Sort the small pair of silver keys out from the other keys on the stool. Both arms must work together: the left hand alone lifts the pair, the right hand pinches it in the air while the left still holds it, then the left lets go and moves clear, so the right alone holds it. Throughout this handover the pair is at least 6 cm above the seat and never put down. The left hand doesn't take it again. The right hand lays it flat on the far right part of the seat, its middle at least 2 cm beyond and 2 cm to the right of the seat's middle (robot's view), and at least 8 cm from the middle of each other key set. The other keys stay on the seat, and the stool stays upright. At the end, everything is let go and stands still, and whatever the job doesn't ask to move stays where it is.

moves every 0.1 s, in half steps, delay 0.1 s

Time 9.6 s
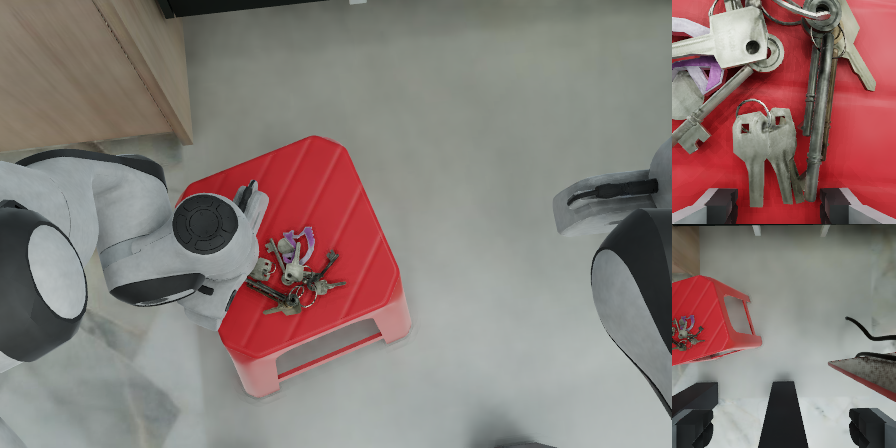C579 R566683282499600499599501510075e577595169 L457791290500600500464500407042e423642258

R448544512514480511489 L500500502500500500489
R432564510515476515489 L498502498500500500489
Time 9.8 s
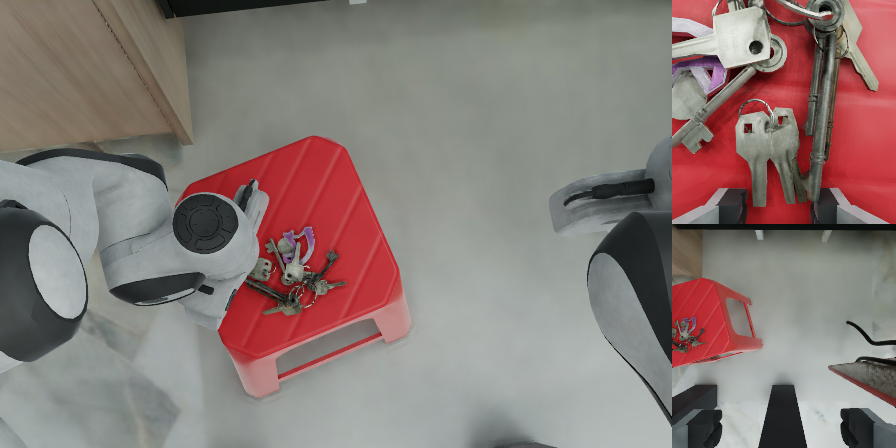C579 R564683284499600502599501513067e577595169 L457791290500600500464500407035e423642258

R433568508511476515494 L498500498500498500494
R432574510511476515496 L498500500500498500489
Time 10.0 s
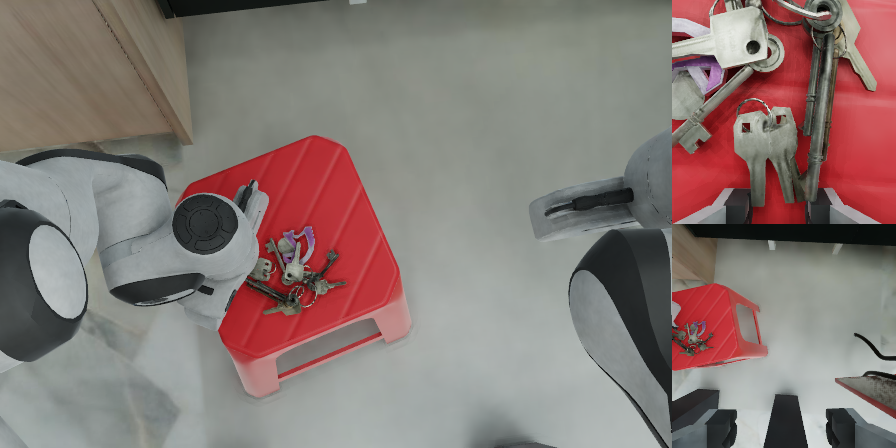C579 R559687284495600506598504519054e579595170 L457791290500600500464500407028e423642258

R432576514511476515492 L498500500500500500494
R431576516511478515500 L498500500500500500494
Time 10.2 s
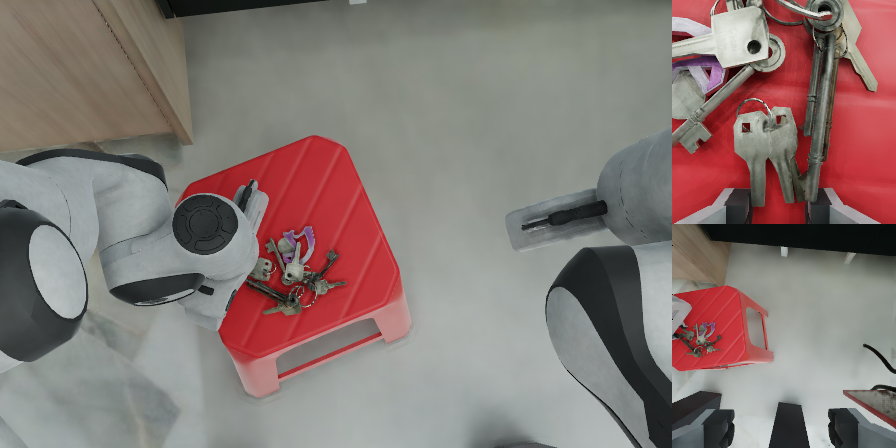C579 R554691285492599510597506525047e580594173 L457791290500600500465500406028e423642258

R429580516510478512509 L498500500500500500494
R429580518510476512500 L498500500500500500504
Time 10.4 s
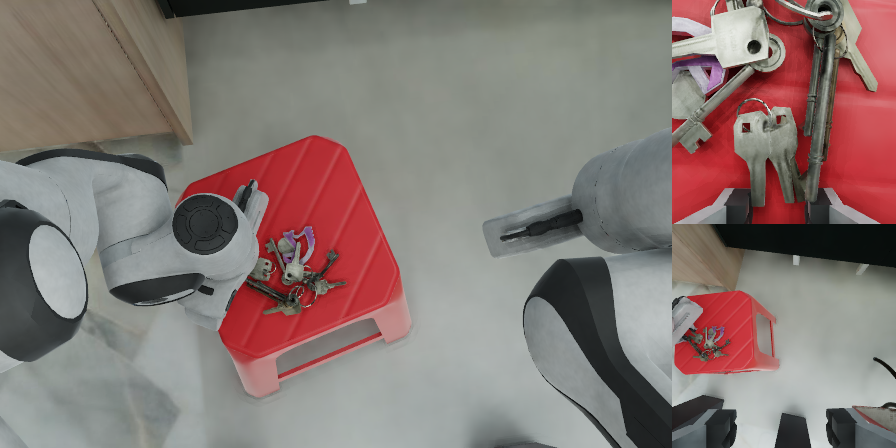C579 R549695286487598514595508531051e580592177 L457791290500600500465500406028e423642258

R431580518510476512500
R431582518512476513500 L498498502
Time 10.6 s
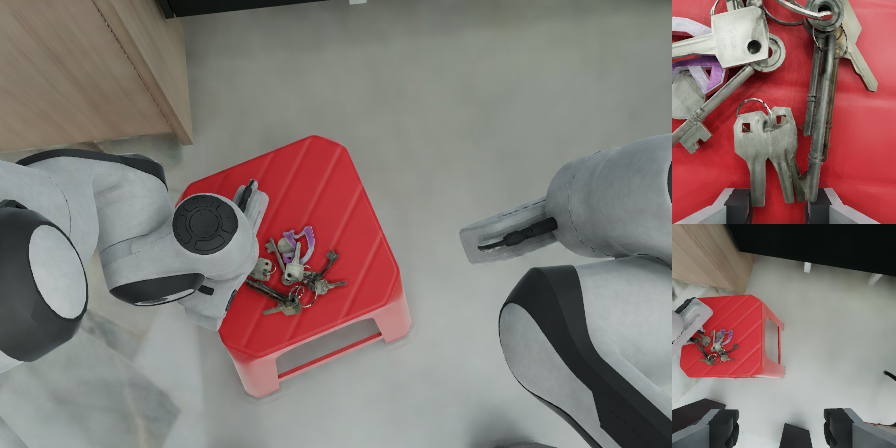C579 R543700287483597516592510537048e580591183 L457791290500600500465500406028e423642258

R430584520512478511500 L497496503
R433582518512478511500 L495492505
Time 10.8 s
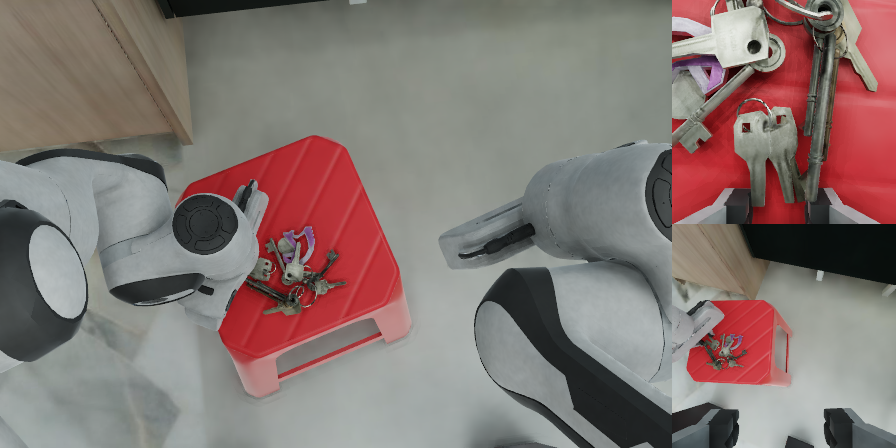C579 R538704289478596519589512543048e580589191 L457791290500600500465500406028e423642258

R433584518512478509500 L494488507
R431582524513476507500 L494484509
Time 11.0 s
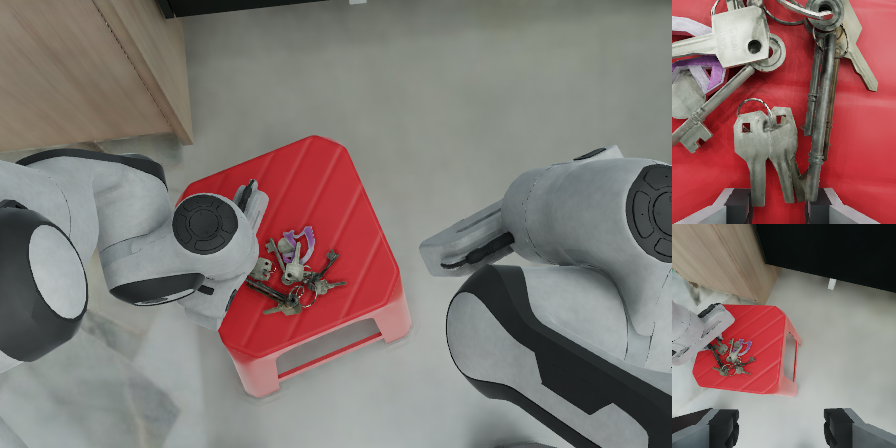C579 R532709289472594521586515548048e579589199 L457791290500600500465500406028e423642258

R432578531514478503500 L492480510
R427578536516476503500e352526599 L492474509
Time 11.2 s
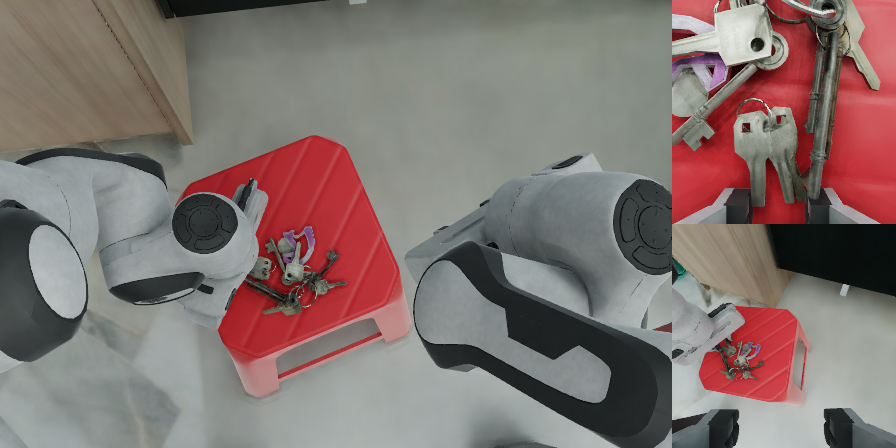C579 R528714289467592522583517553048e575589207 L457791291500600500465500406028e423642258

R422580541520476504500e340534589 L492468507
R418584542520474504500e342542581 L495464505
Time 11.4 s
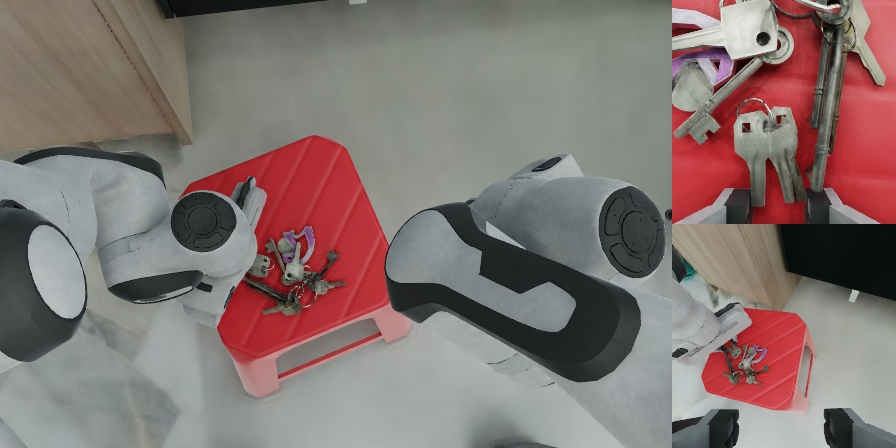C579 R524717290464591523580517558048e569590212 L457791291500600501465501406028e423642258

R409592542521472507500e346550580 L496450507
R405596541521472508500e351558575 L499440506
